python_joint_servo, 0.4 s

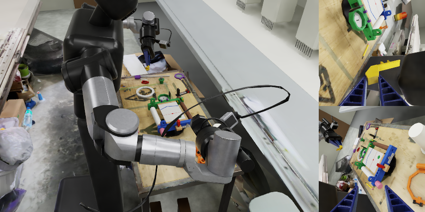R joints -25 -82 21 -73 -150 90 -132, 331 -287 262, 9 92 -38, 51 -37 -78, 39. L joints 13 66 14 -97 130 93 113, 202 272 193, -3 -90 -44, -26 -42 87, 19. Camera 113 -981 905, 9 78 -62, 99 -12 0
right.servo_j([-0.441, -1.426, 0.368, -1.273, -2.626, 1.570, -2.301])
right.gripper.move(0.039)
left.servo_j([0.222, 1.152, 0.239, -1.693, 2.266, 1.629, 1.966])
left.gripper.move(0.019)

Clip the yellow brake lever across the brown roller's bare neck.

right.gripper.move(0.040)
left.servo_j([-0.296, 1.237, -0.062, -1.809, 2.083, 1.616, 1.909])
left.gripper.move(0.000)
